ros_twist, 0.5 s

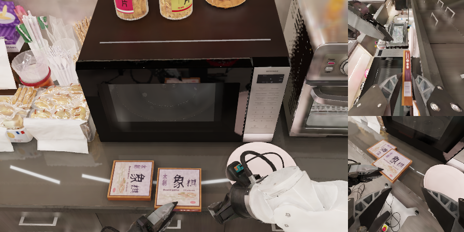R 399 -60 102, 46 36 -81, 63 -78 1, 69. L 401 60 43, 74 -67 -1, 0 1 -100, 19. Camera 2 0 847, 65 7 -75, 5 -100 -5

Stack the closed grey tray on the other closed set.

right_twist: {linear: {x: 0.029, y: 0.194, z: 0.000}, angular: {x: 0.00, y: 0.00, z: 0.00}}
right_gripper: {position: 0.070}
left_twist: {linear: {x: 0.020, y: 0.179, z: -0.001}, angular: {x: 0.00, y: 0.00, z: 0.00}}
left_gripper: {position: 0.016}
